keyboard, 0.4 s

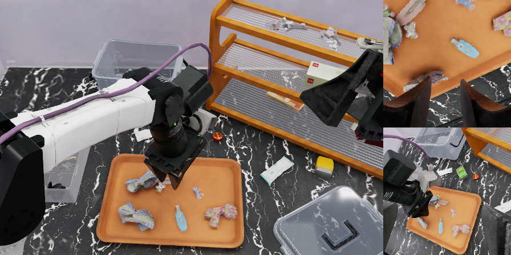R 204 373 376, -42 21 88, 82 49 28, 92. L -41 629 400, 14 98 12, 81 -5 -58, 31. Camera 734, 0 76 65, 100 0 0

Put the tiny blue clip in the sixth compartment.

L> d16 f8 w10 q16 x1
